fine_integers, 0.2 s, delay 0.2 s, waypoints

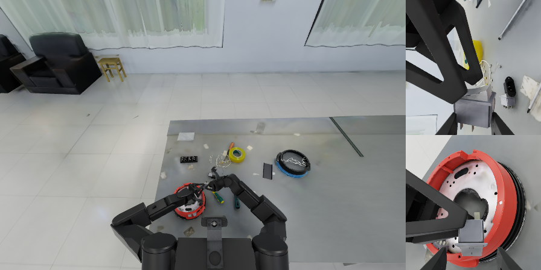R 404 16 164, 5 77 -63, 65 -51 -57, 41. L 409 56 155, 60 -76 -26, -31 9 -95, 28. Camera -91 21 1158, 69 3 -72, 2 -100 -2
40376,1599,16447,-21605,-7616,-4333,4112,40939,5563,15498,-9470,20845,-17044,2753

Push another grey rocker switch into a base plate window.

40292,2079,16538,-21546,-7602,-4386,4221,41015,5631,15440,-9498,20882,-17088,0
